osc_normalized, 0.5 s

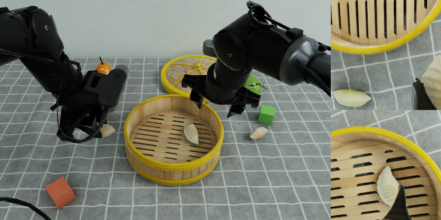R 447 -68 113, 37 -6 -93, -35 -93 -8, 55. L 387 168 117, 13 -23 -97, -97 18 -17, 23. Camera 16 41 503, 73 -1 -68, 0 -100 0

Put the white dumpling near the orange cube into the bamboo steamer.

[0.013, -0.303, -0.041, 0.123, 0.036, -0.422, -0.13, 0.092, -0.320, 0.066, -0.110, 0.089, 0.546, 1.00]
